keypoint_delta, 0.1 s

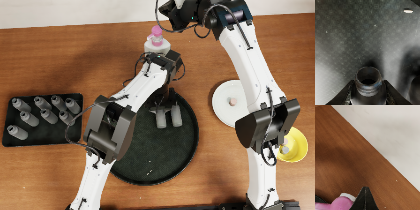R 2 587 523, -71 51 48, 56 1 83, 0. L -10 869 330, 0 99 -16, 100 2 9, 30. Camera 891, -2 93 37, 100 2 0

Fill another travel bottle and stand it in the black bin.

R500500500497500496502500503 L499473493471500500531501506
